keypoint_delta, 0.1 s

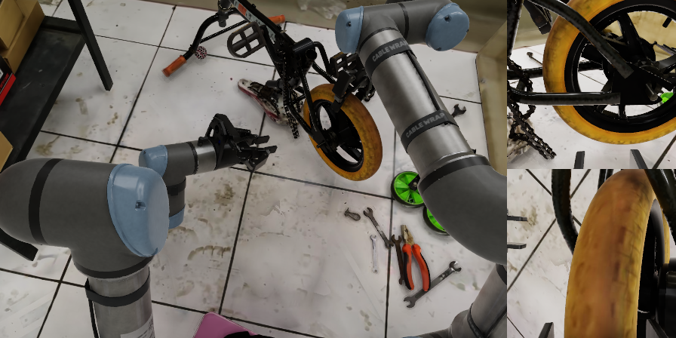R 243 791 587, -32 88 -35, 77 45 45, 70. L 68 891 540, 84 36 40, 47 -14 -87, 35. Camera 1056, 3 88 47, 100 -3 0

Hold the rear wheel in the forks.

R491493488516522514530503525 L504511518498499504501503495
